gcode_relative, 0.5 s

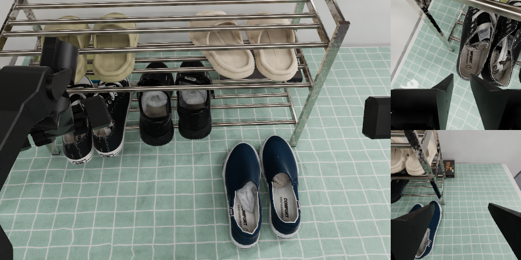R 349 -301 317, 75 -2 -66, -1 -100 1, 86. L 405 323 193, 32 28 -90, 42 -90 -13, 25. Camera 8 58 746, 58 -2 -81, -3 -100 0

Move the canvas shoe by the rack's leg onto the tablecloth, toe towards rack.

T2 G91 G1 X2.8 Y2.5 Z-9.0 A0.4 B2.1 C1.8 S25.6
